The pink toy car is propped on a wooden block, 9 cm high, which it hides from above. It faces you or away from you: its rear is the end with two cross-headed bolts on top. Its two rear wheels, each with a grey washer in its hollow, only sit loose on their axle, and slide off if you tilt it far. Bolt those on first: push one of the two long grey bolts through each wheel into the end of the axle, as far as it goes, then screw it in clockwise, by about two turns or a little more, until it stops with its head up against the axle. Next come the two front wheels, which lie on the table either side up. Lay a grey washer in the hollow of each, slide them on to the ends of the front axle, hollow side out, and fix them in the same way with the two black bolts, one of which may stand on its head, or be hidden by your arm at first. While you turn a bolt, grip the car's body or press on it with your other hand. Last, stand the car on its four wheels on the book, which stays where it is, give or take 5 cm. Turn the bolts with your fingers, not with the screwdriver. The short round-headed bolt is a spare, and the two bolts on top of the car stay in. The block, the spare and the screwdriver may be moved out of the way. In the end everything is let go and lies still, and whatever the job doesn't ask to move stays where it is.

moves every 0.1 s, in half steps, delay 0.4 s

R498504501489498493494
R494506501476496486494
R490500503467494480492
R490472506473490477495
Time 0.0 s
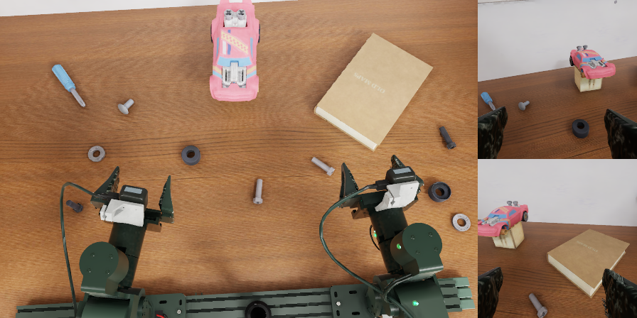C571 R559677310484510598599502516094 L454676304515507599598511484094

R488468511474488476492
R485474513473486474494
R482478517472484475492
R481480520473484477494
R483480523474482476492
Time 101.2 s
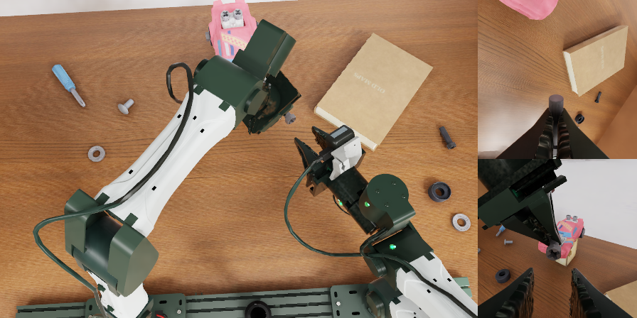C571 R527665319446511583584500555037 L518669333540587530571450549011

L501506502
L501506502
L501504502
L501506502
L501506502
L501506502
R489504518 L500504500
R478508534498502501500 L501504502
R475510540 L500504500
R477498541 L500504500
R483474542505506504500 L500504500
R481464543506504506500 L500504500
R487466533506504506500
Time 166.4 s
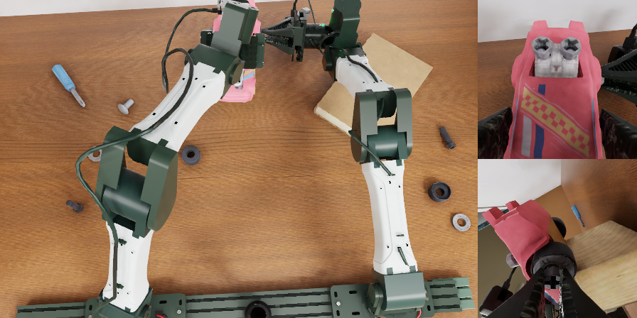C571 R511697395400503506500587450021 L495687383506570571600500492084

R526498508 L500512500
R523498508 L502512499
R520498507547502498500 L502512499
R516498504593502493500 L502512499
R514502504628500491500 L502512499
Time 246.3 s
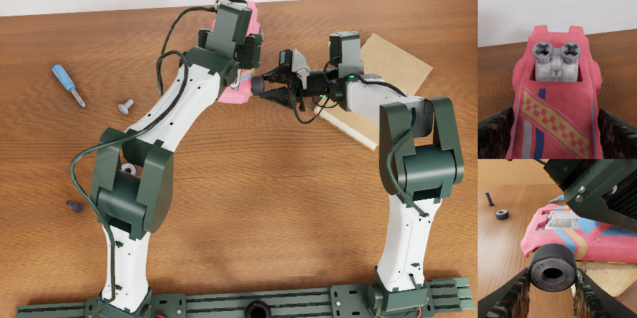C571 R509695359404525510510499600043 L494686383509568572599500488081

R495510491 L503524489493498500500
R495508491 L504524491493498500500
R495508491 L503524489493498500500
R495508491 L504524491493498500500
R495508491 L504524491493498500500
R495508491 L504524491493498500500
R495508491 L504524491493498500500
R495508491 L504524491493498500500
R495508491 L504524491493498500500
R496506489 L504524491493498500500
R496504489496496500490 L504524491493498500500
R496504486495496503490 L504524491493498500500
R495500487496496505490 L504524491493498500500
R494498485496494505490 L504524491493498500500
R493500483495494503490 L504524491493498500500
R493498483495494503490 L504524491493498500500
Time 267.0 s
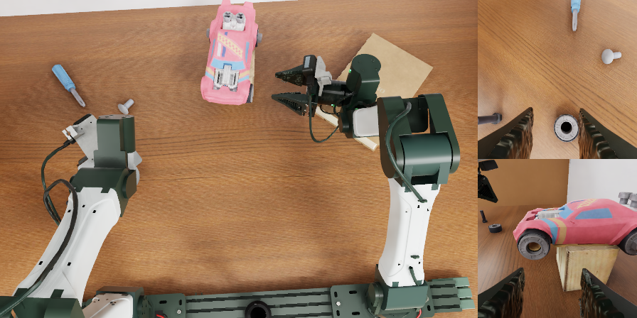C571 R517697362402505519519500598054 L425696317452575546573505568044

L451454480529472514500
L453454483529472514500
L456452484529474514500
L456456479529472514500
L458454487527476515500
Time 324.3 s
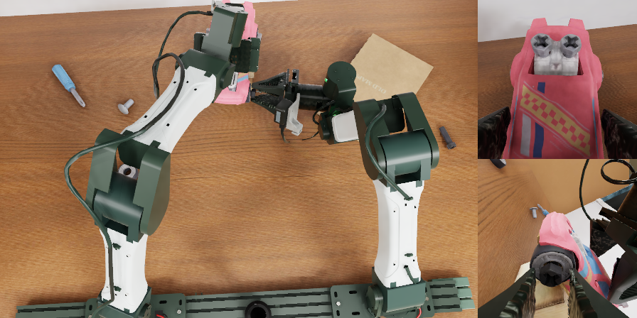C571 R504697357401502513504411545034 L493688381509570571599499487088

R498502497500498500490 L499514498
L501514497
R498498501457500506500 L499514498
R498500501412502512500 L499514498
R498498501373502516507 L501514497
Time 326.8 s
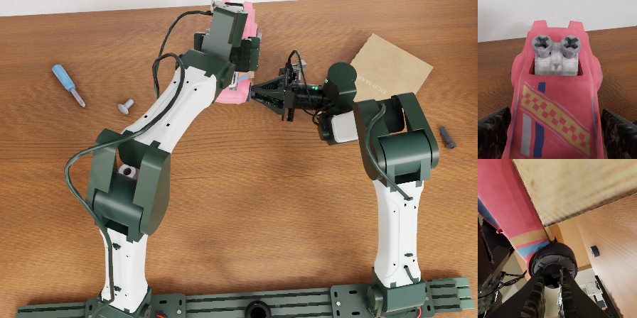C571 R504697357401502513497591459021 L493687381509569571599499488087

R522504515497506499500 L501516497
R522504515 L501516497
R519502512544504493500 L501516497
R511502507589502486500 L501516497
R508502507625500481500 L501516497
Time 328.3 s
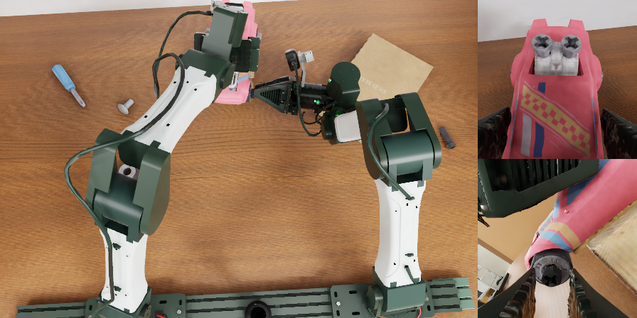C571 R506696359401502515513558580034 L493688381509570571599499488087

R508504507663500475500 L499516498
R508504507662500476500 L501516497
R508504507661500474500 L501516497
R503504505616500481500 L501516497
R498502501572498489500 L501516497
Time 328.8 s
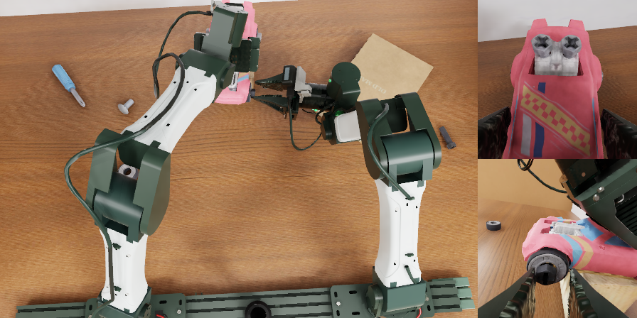C571 R506696358401501515514473595034 L493688381509570571599499488087

R493500500536498495500 L501516497
R491500496520498498500 L501516497
R488500495511496498500 L501516497
R488502495506496499500 L501516497
R492504498 L501516497
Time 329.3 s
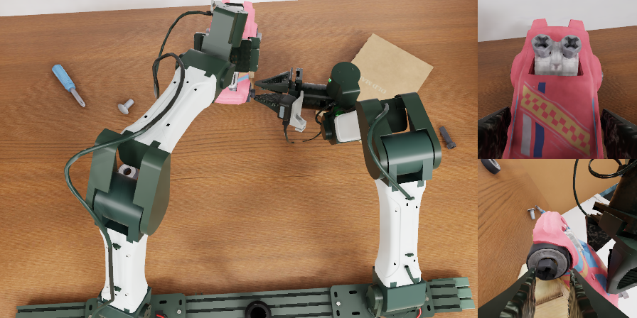C571 R506696358401501514506414550034 L493688381509570571599499488087

R496504500 L501516497
L501514497
L501516497
R498504501 L501516497
L501514497
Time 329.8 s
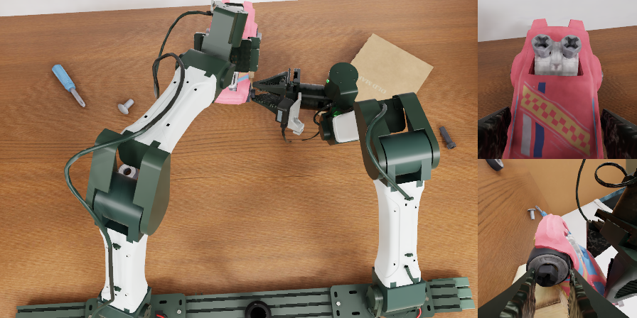C571 R505696357401501513505411546034 L493688381509570571599499488087

L501516497
L501516497
L501516497
L501516497
L501514497
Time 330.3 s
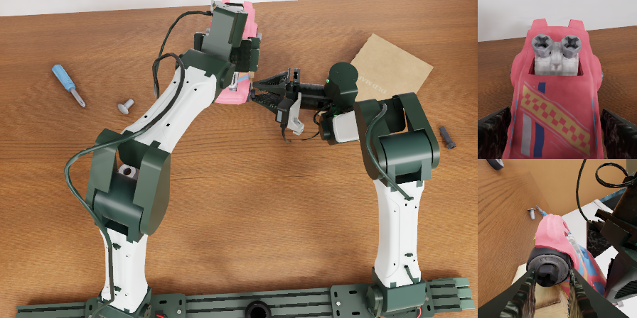C571 R505696357401501513505411545034 L493688381509570571599499488087

L501516497
R500504500 L501516497
R500504500530500496500 L501516497
R500504500562500492500 L501516497
R500504500588500488500 L501516497
R500504500601500488500 L501516497
R498506501573500490500 L501516497
R497510499540500493500 L501516497
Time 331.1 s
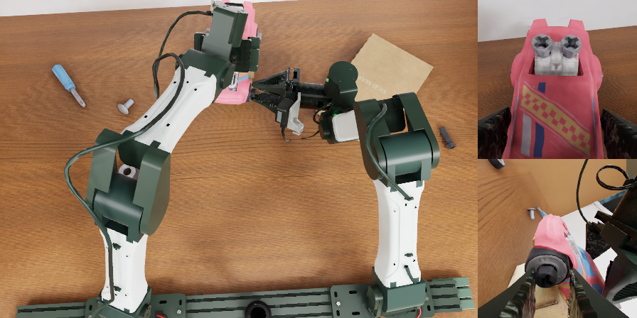C571 R505696357401501512504408539034 L493688381509570571599499488087

R497510499518500494500 L501516497
R499510498508500498500 L501516497
R499506498503502498481 L501516497
R498508497499502498481 L501516497
R498512497497502499489 L499516498
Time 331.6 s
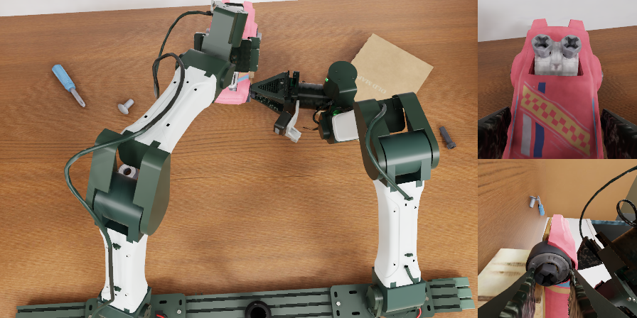C571 R504696357401502512498400497034 L493688381509570571599499488087

R498506497 L499516498
R498506497459502505500 L501516497
R498506497418504510500 L501516497
R498504497383504514506 L501516497
R498504497366504515500 L501516497
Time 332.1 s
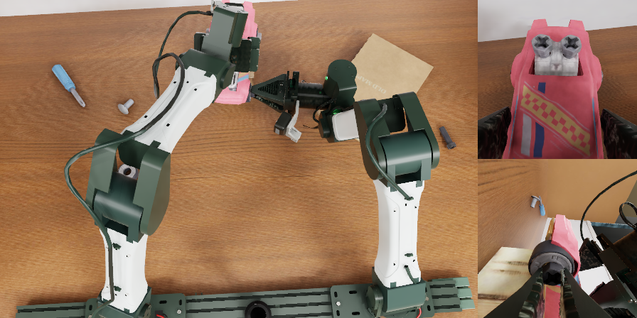C571 R504697357401502511497400495020 L493687381509570571599499488087

R498504497359502516500 L501516497
R498502497355502517500 L501516497
R500502496353502518500 L501516497
R500502496351502519500 L501516497
R501502497351502519500 L501516497
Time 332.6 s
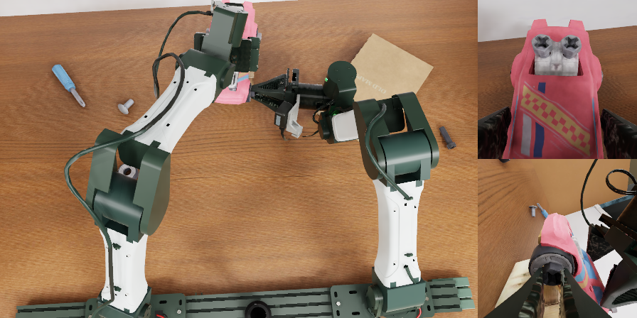C571 R504697357401502512504410543020 L493687381509570571599499488087

R501500497351504519500 L501516497
R501500497392502514500 L501516497
R502500499432502509500 L501516497
R502500499464502505515 L501516497
R500500500480502502515 L501516497
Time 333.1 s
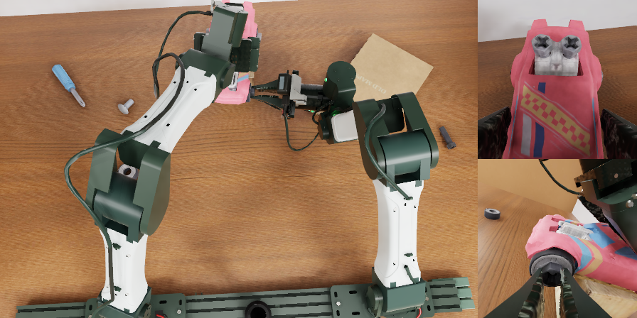C571 R504697357401502512511475596020 L493687381509570571599499488087

R509502504489502502509 L501516497
R516502507493504500500 L501516497
R522502510496504500500 L501516497
R529500514497506499500 L501516497
R522500510 L501516497
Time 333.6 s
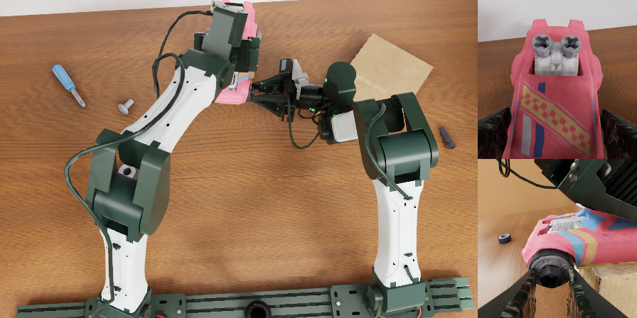C571 R504697358401502513513510599033 L493687381509570571599499488087

R522500510538504494500 L501516497
R519498510579504489500 L501516497
R517498509613502483500 L501516497
R517498509630502481500 L501516497
R516500507638500478500 L501516497
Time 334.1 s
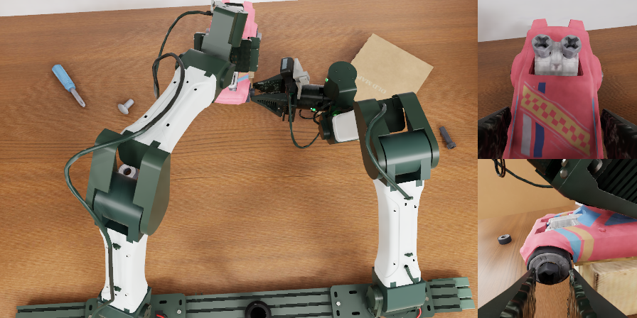C571 R505697358401503514514512598033 L493687381509570571599499488087

R517500506640500479500 L501516497
R512498505602500485500 L501516497
R506496503564500491500 L501516497
R502498499535500496500 L501516497
R498498497520498498500 L501516497
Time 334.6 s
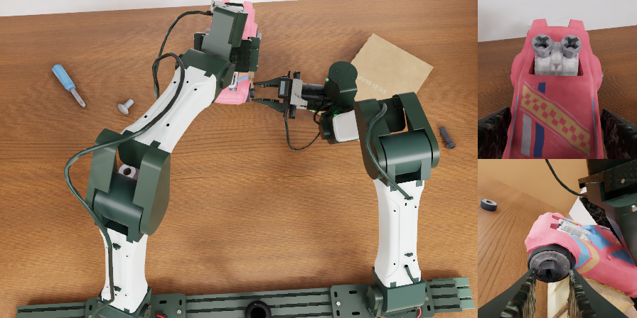C571 R505697358401502514510448585033 L493687381509570571599499488087

R498498497509498499500 L501516497
R498500497 L501516497
L501516497
L501516497
L501516497
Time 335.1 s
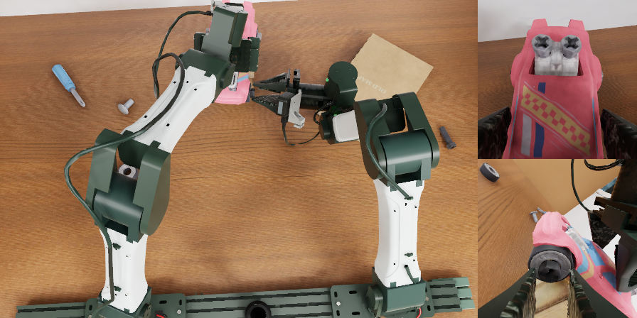C571 R505697358401502513507422562033 L493687381509570571599499488087

L501516497
L501516497
L501516497
L501516497
L501516497
L501516497
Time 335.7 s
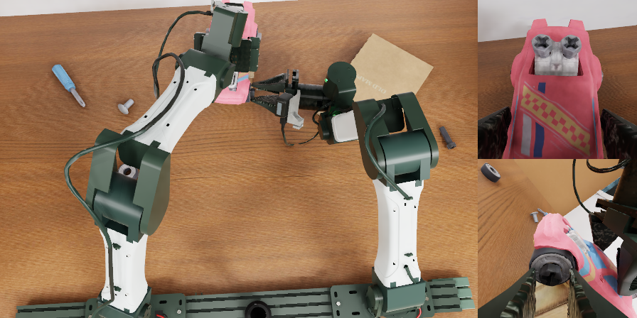C571 R504697357401502513506421561033 L493687381509570571599499488087

L501516497
L501516497
L501516497
L501516497
R499502498520500498500 L501516497
R499502498538500494500 L501516497
R501502497534498494500 L501516497
R500504496523498496500 L501516497
R500502496511498498482 L501516497
R500502496503498498482 L501516497
R501502497500498500490 L501516497
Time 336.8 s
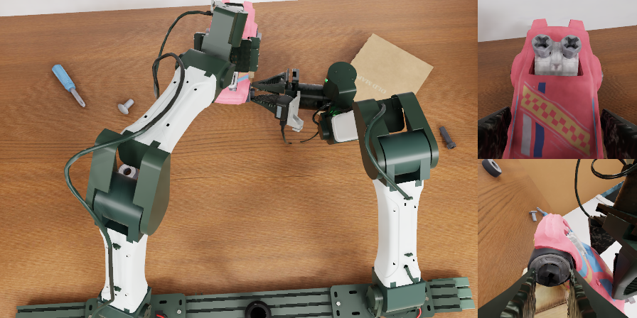C571 R504697357401502513505414550033 L493687381509570571599499488087

L501516497
R501500497455500505500 L501516497
R501500497409500511500 L501516497
R499500498372502514507 L501516497
R499500498353502518500 L501516497
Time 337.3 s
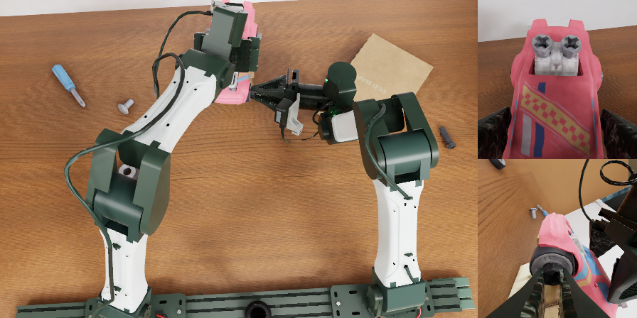C571 R504697357401502513504411546018 L493687381509570571599499488087

R499498498344502518500 L501516497
R501498497338502520500 L501516497
R500498500336504521500 L501516497
R500498500335504519500 L501516497
R500498500335504519500 L501516497
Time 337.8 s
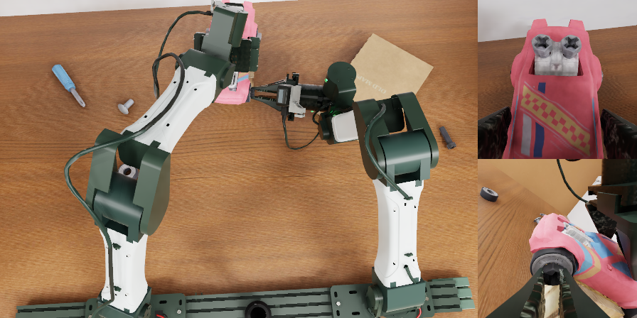C571 R504697357401502513510450586018 L493687381509570571599499488087

R501498502338504520500 L501516497
R501498502338504520500 L501516497
R501498502335504519500 L501516497
R501500502334504520500 L501516497
R501500502329504520500 L501516497
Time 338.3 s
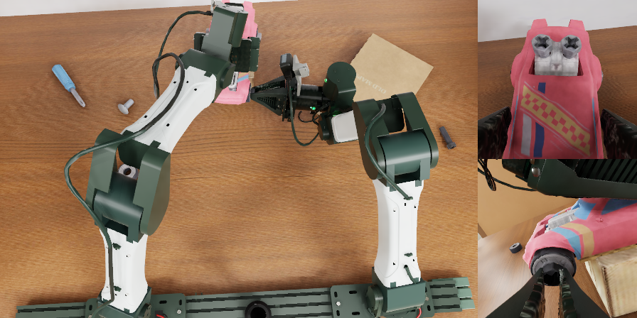C571 R504697357401503512512543589018 L493687381509570571599499488087

R501502502326504519500 L501516497
R501504502321504518500 L501518497
R501504502365504513500 L500518496
R499500503415504510500 L501516497
R500500504455504505515 L501516497
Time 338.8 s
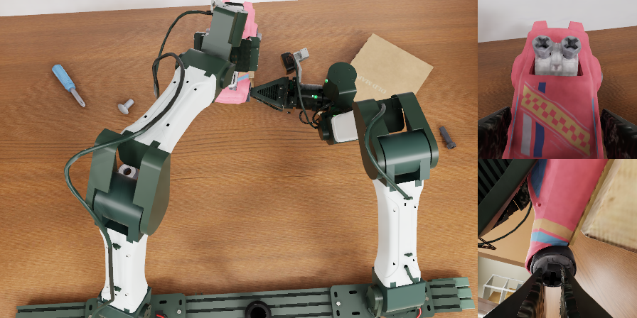C571 R504697357401502511504599511021 L493687381509569571599499488086

R500502504473504502516 L501516497
R509502508485506502510 L501516497
R516502512493506500500 L501516497
R520500514497506499500 L501516497
R523498517500508500500 L501516497
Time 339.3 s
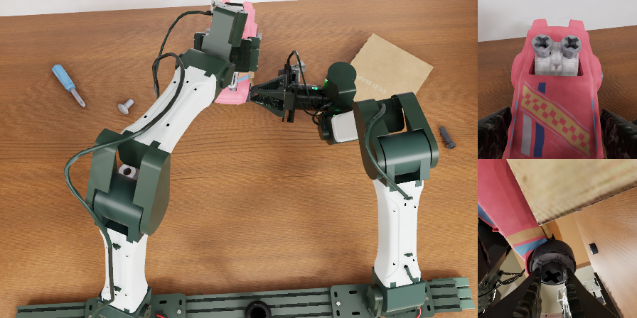C571 R504698357401503510498591458029 L493687381509570571599499488086

R520494514504506500500 L501516497
R513494511548504495500 L501516497
R507496508592502488500 L501516497
R506496506630500481500 L501516497
R506500506648500477500 L501516497
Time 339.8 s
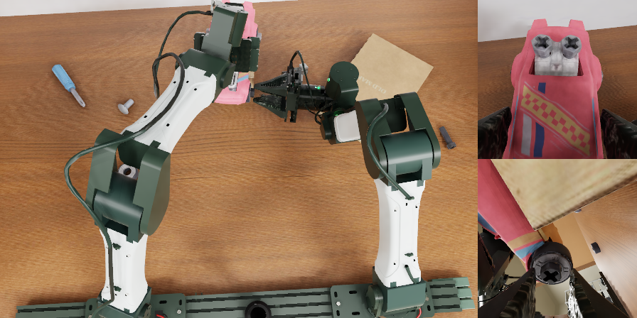C571 R507699358401504513497588452034 L493687381509570571599499488086

R506498506658500478500 L501516497
R506494506664500477500 L501516497
R506496506664500477500 L501516497
R506498506666500476500 L501516497
R506498506666500476500 L501516497
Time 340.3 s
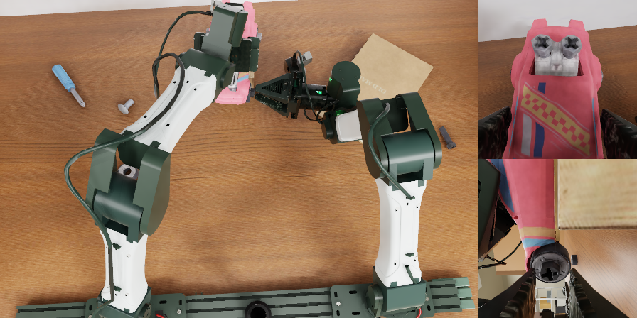C571 R507698358401504513504600506034 L493687381509570571599499488086

R506498506666500476500 L501516497
R506498506666500476500 L501516497
R506498506666500476500 L501516497
R506498506664500477500 L501516497
R506498506664500477500 L501516497
